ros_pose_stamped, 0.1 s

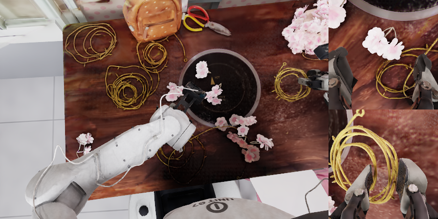R 404 -454 92, 41 32 -85, 19 -95 -27, 34. L 337 -8 73, 20 -21 -96, -73 -68 0, 84. Camera 227 73 930, 18 -3 -98, -16 -99 0
right_pose: {position: {x: 0.4039, y: -0.4535, z: 0.0921}, orientation: {x: -0.961, y: -0.063, z: -0.224, w: 0.153}}
right_gripper: {position: 0.0338}
left_pose: {position: {x: 0.3373, y: -0.0080, z: 0.0733}, orientation: {x: 0.907, y: -0.396, z: 0.132, w: 0.056}}
left_gripper: {position: 0.0845}

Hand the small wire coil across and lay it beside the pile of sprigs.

right_pose: {position: {x: 0.3994, y: -0.4839, z: 0.0834}, orientation: {x: -0.960, y: -0.086, z: -0.223, w: 0.150}}
right_gripper: {position: 0.0000}
left_pose: {position: {x: 0.3368, y: -0.0073, z: 0.0722}, orientation: {x: 0.907, y: -0.395, z: 0.132, w: 0.055}}
left_gripper: {position: 0.0847}
